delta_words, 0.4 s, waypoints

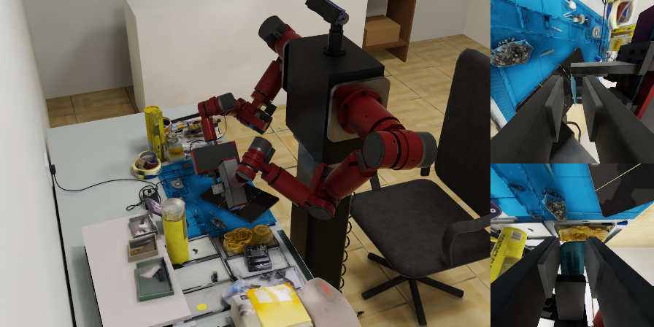R -74 1157 1545, 24 71 -66, 94 0 34, 24. L -65 1141 1515, -24 71 66, -25 -70 67, 18. Camera 1276, 0 56 83, 100 0 0

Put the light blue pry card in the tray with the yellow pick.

R close 4 L down 3 away 1 tipaway 0 close 5
